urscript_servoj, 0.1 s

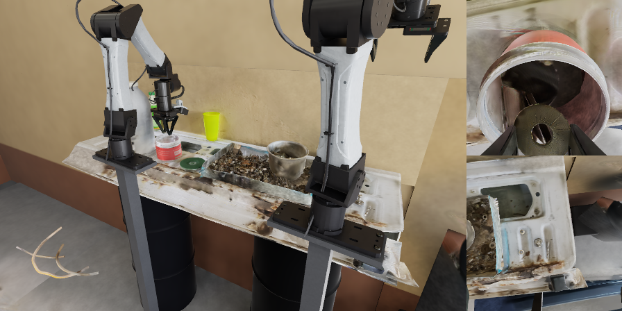R joints -14 76 98 -84 -6 -11, 270 -358 411, 49 -1 -87, -2 -100 0, 98. L joints 16 97 53 -45 0 22, 259 387 110, 1 1 -100, -10 -100 -1, 34. Camera -448 -387 440, 77 50 -40, 54 -84 0
servoj([-0.2363, 1.3247, 1.7169, -1.4658, -0.1020, -0.1869]) # right
rq_move(0) # right
servoj([0.2854, 1.6911, 0.9172, -0.7911, -0.0021, 0.3811]) # left
rq_move(168) # left

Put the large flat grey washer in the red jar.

servoj([0.2844, 1.7726, 0.8466, -0.6491, -0.0074, 0.3762]) # left
rq_move(197) # left
